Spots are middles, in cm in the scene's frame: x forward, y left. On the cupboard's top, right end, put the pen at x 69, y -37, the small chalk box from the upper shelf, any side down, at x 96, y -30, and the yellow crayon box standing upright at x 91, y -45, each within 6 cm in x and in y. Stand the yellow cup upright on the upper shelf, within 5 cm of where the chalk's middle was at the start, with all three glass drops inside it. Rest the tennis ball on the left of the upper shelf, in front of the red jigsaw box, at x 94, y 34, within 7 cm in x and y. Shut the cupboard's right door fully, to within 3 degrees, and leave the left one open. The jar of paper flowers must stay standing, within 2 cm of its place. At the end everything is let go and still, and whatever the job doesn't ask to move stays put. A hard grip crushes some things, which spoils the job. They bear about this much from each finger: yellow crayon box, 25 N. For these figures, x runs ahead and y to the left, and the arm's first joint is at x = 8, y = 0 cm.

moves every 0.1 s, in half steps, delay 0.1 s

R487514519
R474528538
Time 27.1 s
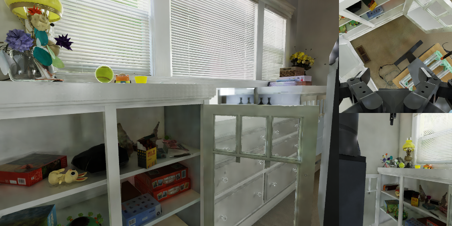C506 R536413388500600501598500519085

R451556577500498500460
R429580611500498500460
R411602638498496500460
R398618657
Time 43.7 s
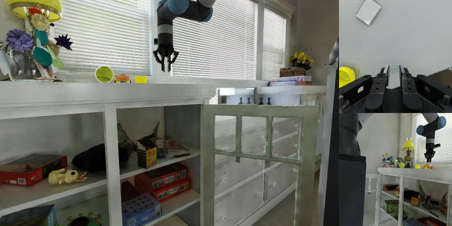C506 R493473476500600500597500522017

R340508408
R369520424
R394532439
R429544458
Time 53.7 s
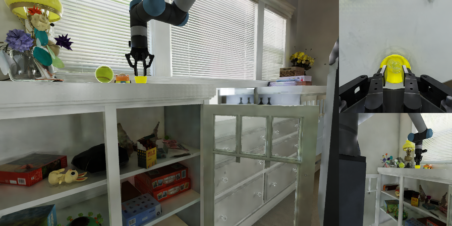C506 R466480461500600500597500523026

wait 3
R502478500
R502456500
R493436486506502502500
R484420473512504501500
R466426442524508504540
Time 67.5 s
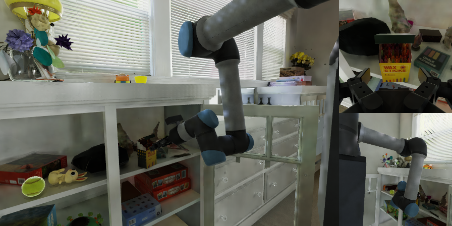C506 R483562450430550551559500581084

R498496504
R498496502
hold
hold
hold
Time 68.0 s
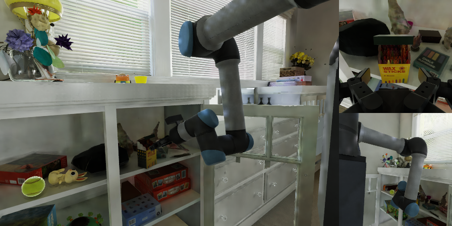C506 R483562451430550551559500581084

hold
R485512509
R471522520
R456532531
R444542538
R442546538
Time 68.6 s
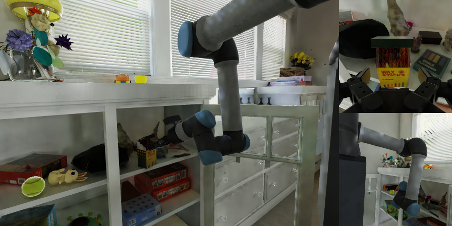C506 R480563454430550551559500581084

R442548536
R450542529
R457538523
R471530514
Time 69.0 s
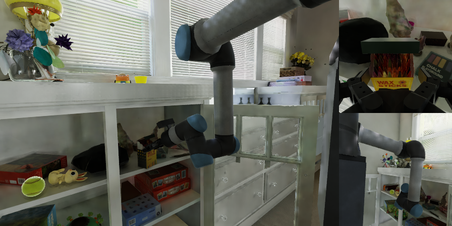C506 R473567459430550552559500581084

R482522505
R490518499498500500486
R496514496498500500486
R498512494498500500486
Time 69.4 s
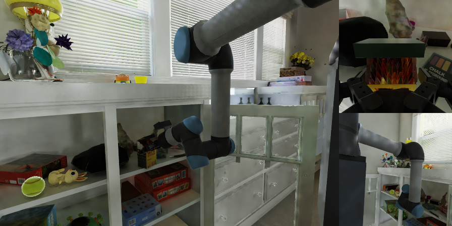C506 R471569461430550552559500581084

R499510492
R499496492498500498494
R502482494
R502472494
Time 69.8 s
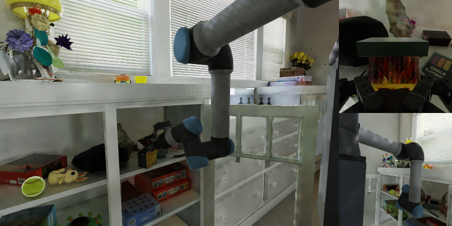C506 R470570461430550551559500581071

R500464498
R500466500
R498474502
R498480502
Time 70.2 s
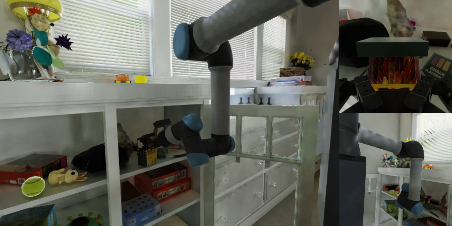C506 R471567460430551551559500581071

R498486504
R498488504
R498490504
R498492504
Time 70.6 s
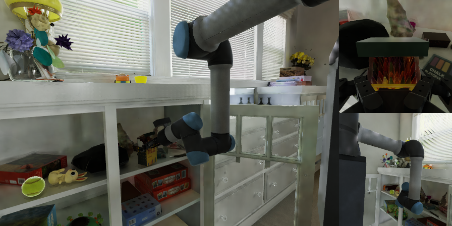C506 R470566460430551551559500581071

R500494502
R500496502
hold
hold
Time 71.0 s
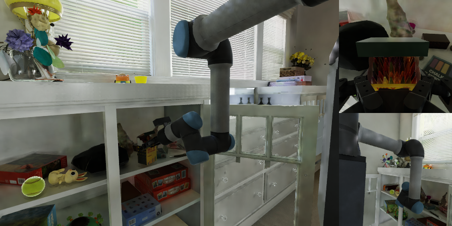C506 R470565460430551551559500581071

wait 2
R521496485
R538492470
R578480439
R611470413
R640444397
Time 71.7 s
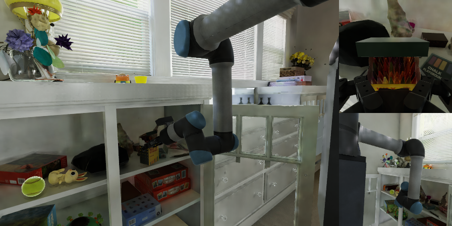C506 R475564457430551551559500581071

R657422390500502500500
R654382408500504500500
R646348429500508500500
R626316460500510500500
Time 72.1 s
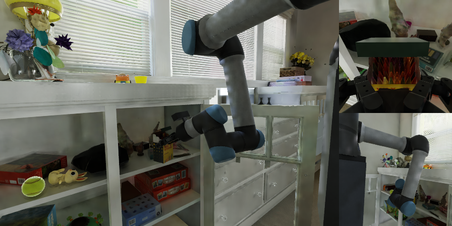C506 R492556445431551551560500580071

R609296483500512502500
R596282502500512502500
R587276512500512500500
R583274519500512500500
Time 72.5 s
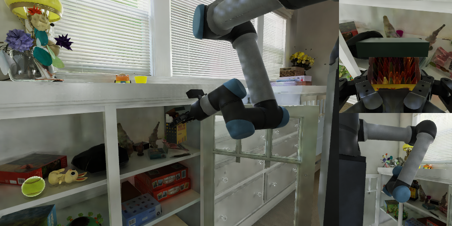C506 R506532442433550555563500578071

R579272521500512500500
R579272521500512500500
R577272521500512500500
R578274523500512500500
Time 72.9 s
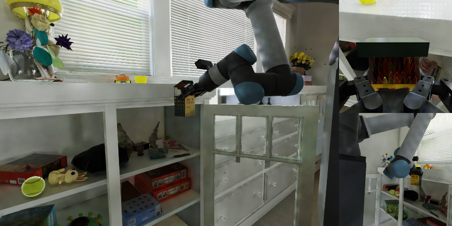C506 R515504445436550558567500574071

R578276527498514500500
R568288556498512500500
R559300584498512500500
R536344630498510500500
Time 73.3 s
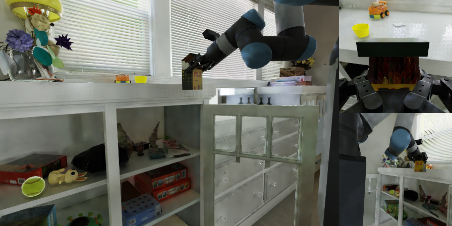C506 R524477449439550561571500571071

R517382669500508500500
R495428701
R480460722
R471484730
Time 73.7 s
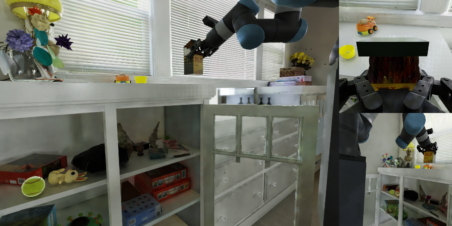C506 R527462467441550563573500568071

R463498735
R459508737
R457512737
R455516731
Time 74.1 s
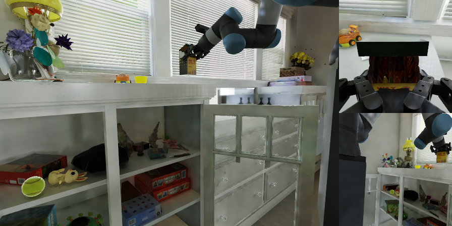C506 R523460496441550564573499568071

R452520725
R445524706
R440528688
R433532669
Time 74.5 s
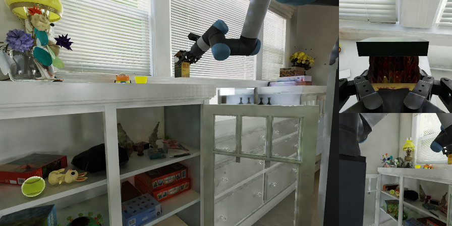C506 R518462523441550564574499568071

R428534655
R431534637
R434534624
R444530598
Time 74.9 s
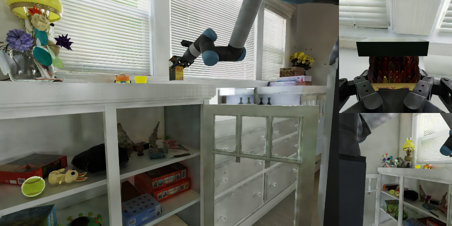C506 R510464542441550564574499568071

R455526577
R469522550
R480518529
R489514515
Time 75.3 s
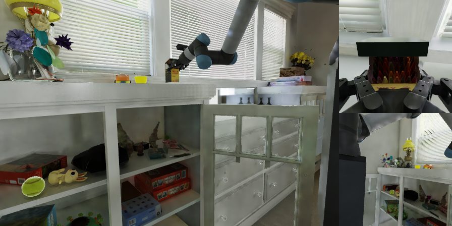C506 R505466552441550564574499568071

R492512506
R496510502
R498508500
R500504498
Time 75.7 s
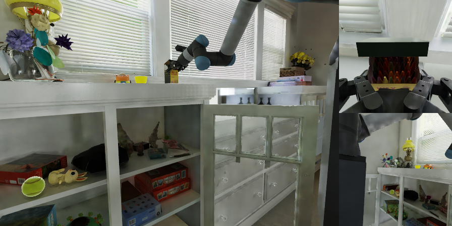C506 R504468554441550564573500568071

hold
hold
hold
hold
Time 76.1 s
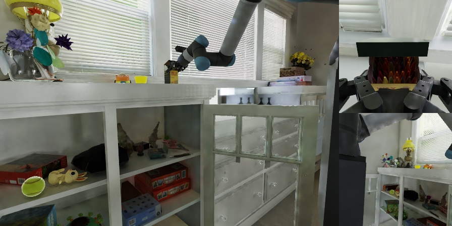C506 R504468554441550564573500568071

R502496498
R502494500
R502492502
R500492502
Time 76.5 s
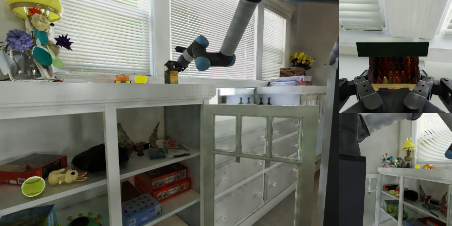C506 R504469554441551563573500568071

R500494502
R500506502
R500516502
R500526502
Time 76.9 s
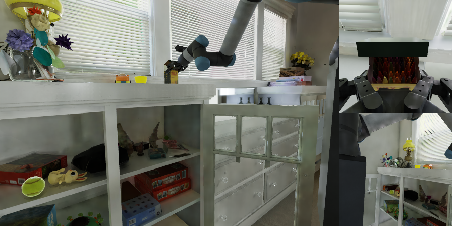C506 R504468554441550564573500568071

R500534502
R500530502498500500514
R500526500498500500514
R500520500498500500514
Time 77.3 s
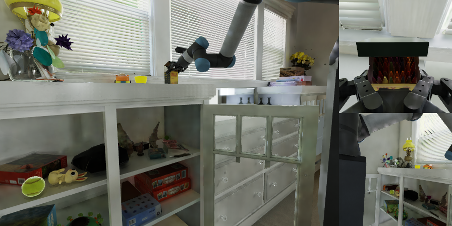C506 R504470554441550564573500568071

R502516500498500500514
R502514500498500500506
R502512500
R502512502
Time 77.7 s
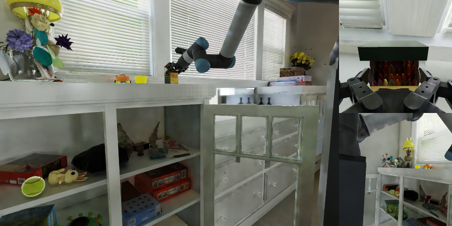C506 R503471554441550564573500568084

R502510502
R502506502
hold
hold
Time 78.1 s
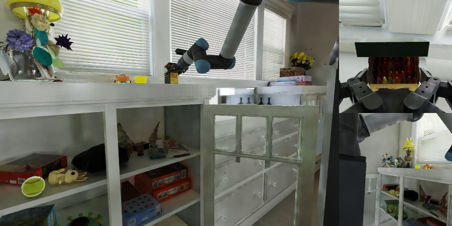C506 R504473554441550563573500568084

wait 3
R511482485
R524468470
R552442437
R574422405
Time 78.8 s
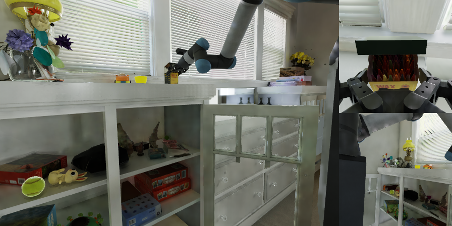C506 R505472552441551563573501568084

R590428364502500500460
R599440331502500500460
R602458307502500500460
R603470291
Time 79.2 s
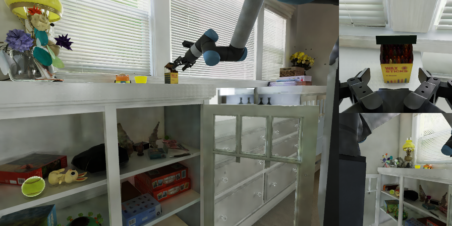C506 R515464539441551563574501568080

R602476283502500500461
R600480279502500500476
R598492279502504500491
R596504279502508500491
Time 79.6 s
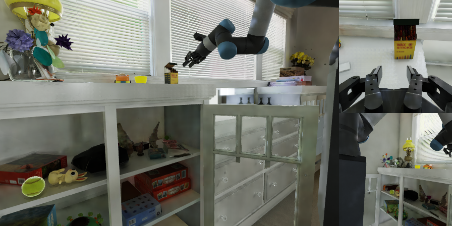C506 R528462514441551563574501568042

R589540290500524500500
R581574298498538500500
R563618326496558500500
R550652348494572500500
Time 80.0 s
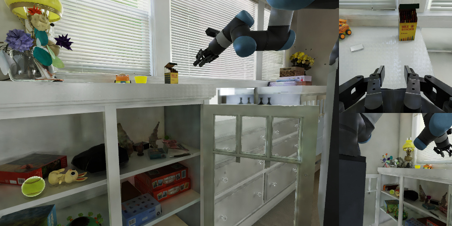C506 R539467489447551568579501561036

R538680373494584500500
R527696388494592502500
R523706396494596502500
R520712401494598502500
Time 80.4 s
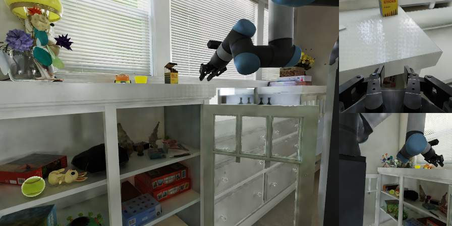C506 R544488473472554579595502532036

R518716401494598500500
R516718403494598500500
R516718403494598500500
R516718403496598500500
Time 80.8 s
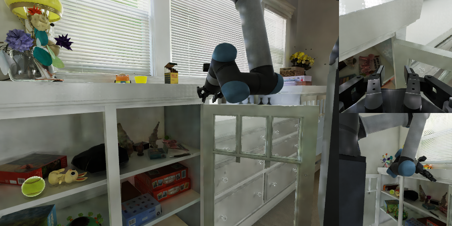C506 R546514462505557582600504491036

R514718403496598498500
R514718403496598498500
R508712411496596496500
R503706420496594496500
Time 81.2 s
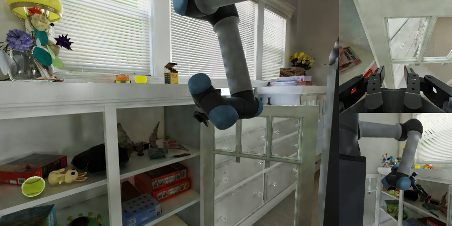C506 R548541451537560570587503451036

R477692461496586496500
R456678499496578496500
R427636555496560498500
R404598598498542498500
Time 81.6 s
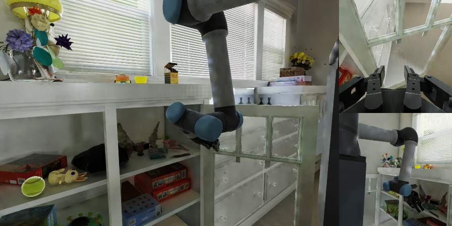C506 R546566446560562550563501423036

R386560635500526498500
R374534660500514498500
R374520664500506500500
R378512662
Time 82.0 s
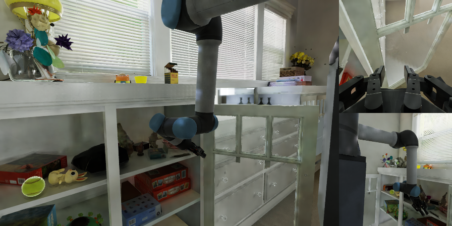C506 R534575461567562541552500414036

R393506643
R408504626
R428504597
R445502574
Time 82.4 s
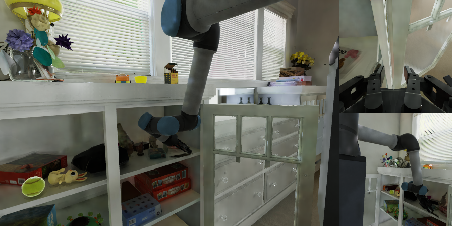C506 R521577479567562540551500414036

R465502546
R480502527
R489502513
R494502506
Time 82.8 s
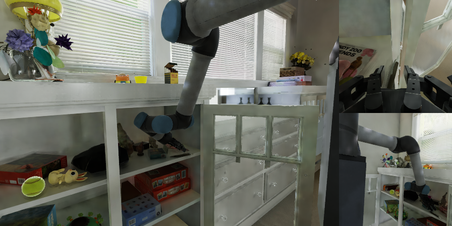C506 R515577486567562540551500414036

hold
hold
hold
hold
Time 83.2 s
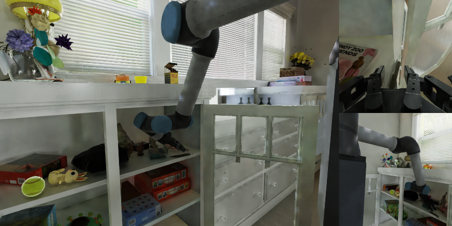C506 R515577487567562540551500414036

hold
R500516500500504500500
R500532502500508500500
R500540502500508500500
R500542502500506500500
R500532502
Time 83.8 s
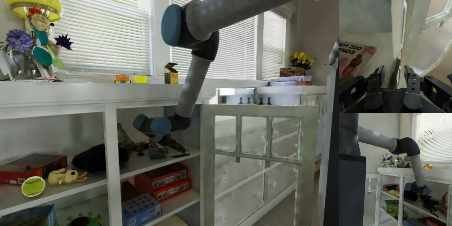C506 R515580487568562539550500413036

R500522500
R500514500
R500508500
R500504502500500500464
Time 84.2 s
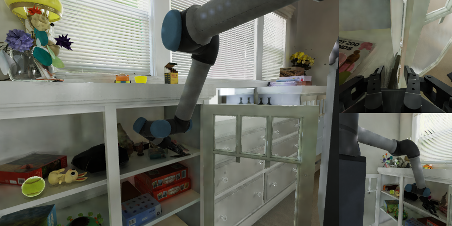C506 R515583487569562538549500413036

R500502502500500500464
R500500502500500500464
hold
R502500500500500500474
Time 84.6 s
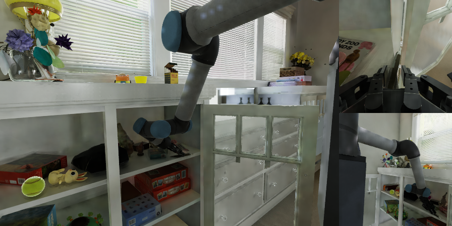C506 R515583487569562538549500413018

R502500500500500500489
R502500500500500500490
R502500500500500500490
R502480498
R504458496
R519452479
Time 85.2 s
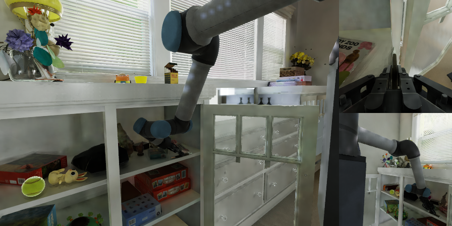C506 R515583486569562538549499413010

R532450462
R563460424
R589468392
R615474360
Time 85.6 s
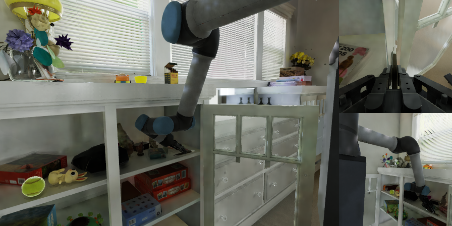C506 R519579482569562538549499413010

R634478339
R643474329
R647470326
R638436345502490500490
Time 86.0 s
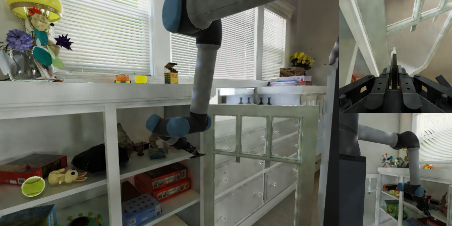C506 R535577463569562538549499413010

R630404363502482500490
R597356416502470500490
R568320460502460500490
R536290506502452500490
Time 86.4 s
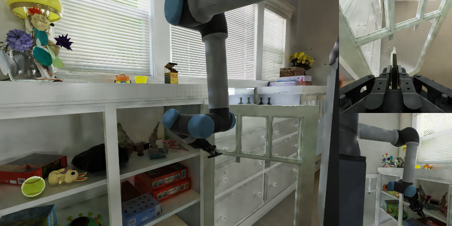C506 R550568446566562542554499416010

R514272537502448500490
R500262558502444500490
R492256567502444500490
R489254573502442500490
